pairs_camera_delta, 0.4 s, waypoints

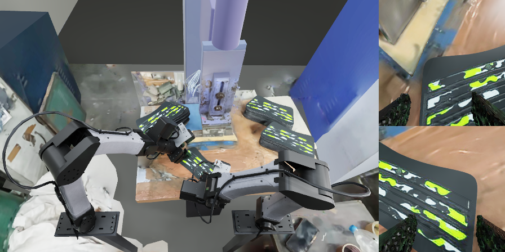R 91 207 867, 12 -8 99, 92 37 -8, 58. L -16 101 926, 61 23 76, 48 65 -59, 59. Camera 853, 0 -57 -82

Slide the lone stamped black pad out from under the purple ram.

R: position x=+7 y=+9 z=+11 rotation rx=-0.3 ry=+1.2 rz=-0.9 grip=+1 | L: position x=-3 y=+16 z=+19 rotation rx=-1.0 ry=-0.9 rz=+1.4 grip=-1
